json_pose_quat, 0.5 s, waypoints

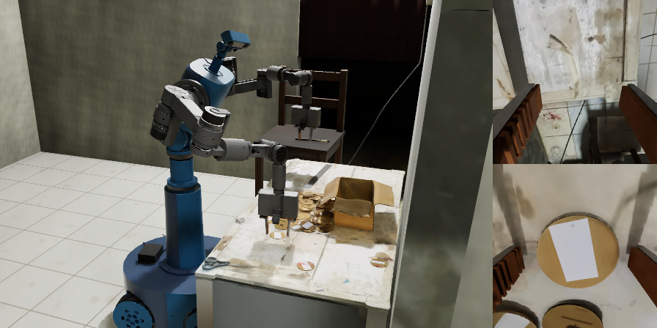R 474 -350 18, 0 0 -100, -100 3 0, 67. L 498 381 148, 0 0 -100, -96 27 0, 47. Base. Head -23 60. Camera 679 -1896 841, -19 92 -34, 98 20 0
{"right": {"position": [0.474, -0.350, 0.018], "rotation": [0.001, 0.698, -0.716, 0.001], "gripper": 0.067}, "left": {"position": [0.498, 0.381, 0.148], "rotation": [0.001, -0.606, 0.795, -0.001], "gripper": 0.047}, "base": [0.000, 0.000, 0.000], "head": [-0.404, 1.051]}

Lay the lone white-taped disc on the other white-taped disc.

{"right": {"position": [0.475, -0.349, 0.012], "rotation": [0.001, 0.699, -0.716, 0.001], "gripper": 0.068}, "left": {"position": [0.499, 0.381, 0.148], "gripper": 0.046}, "base": [0.000, 0.000, -0.001], "head": [-0.402, 1.049]}
